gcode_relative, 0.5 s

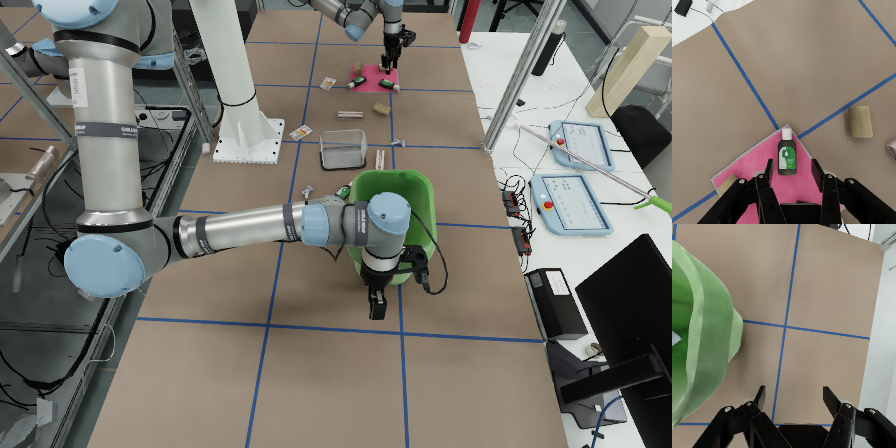R 486 -801 229, -4 -14 -99, 12 -98 13, 88. L 597 391 102, 10 -6 -99, -54 -84 0, 61. Camera 425 -1125 1021, -4 57 -82, 100 5 -1

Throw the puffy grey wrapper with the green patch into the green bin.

T2 G91 G1 X0.6 Y-0.9 Z0.1 A0.2 B-0.1 C0.0 S60.4
